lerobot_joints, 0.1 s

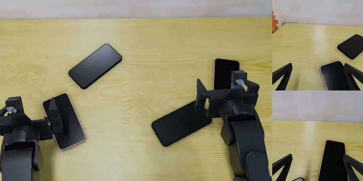R joints 4 5 -2 -106 -6 0 33, 442 -234 84, 94 0 -35, -1 -100 -2, 99. L joints -5 -5 1 106 4 1 -32, 437 232 79, 93 2 -36, 1 -100 -1, 99. Camera 117 14 760, 43 -5 -90, -12 -99 0
{"right_j1.pos": 4.2, "right_j2.pos": 4.6, "right_j3.pos": -2.1, "right_j4.pos": -106.1, "right_j5.pos": -6.0, "right_j6.pos": 0.0, "right_j7.pos": 32.7, "right_grip.pos": 99, "left_j1.pos": -5.1, "left_j2.pos": -4.7, "left_j3.pos": 1.2, "left_j4.pos": 106.1, "left_j5.pos": 4.1, "left_j6.pos": 1.0, "left_j7.pos": -32.2, "left_grip.pos": 99}

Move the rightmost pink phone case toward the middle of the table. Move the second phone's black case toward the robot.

{"right_j1.pos": 4.1, "right_j2.pos": 4.4, "right_j3.pos": -2.2, "right_j4.pos": -106.1, "right_j5.pos": -5.8, "right_j6.pos": -0.3, "right_j7.pos": 33.3, "right_grip.pos": 99, "left_j1.pos": -4.4, "left_j2.pos": -5.2, "left_j3.pos": 1.1, "left_j4.pos": 105.7, "left_j5.pos": 4.9, "left_j6.pos": -0.6, "left_j7.pos": -33.4, "left_grip.pos": 99}
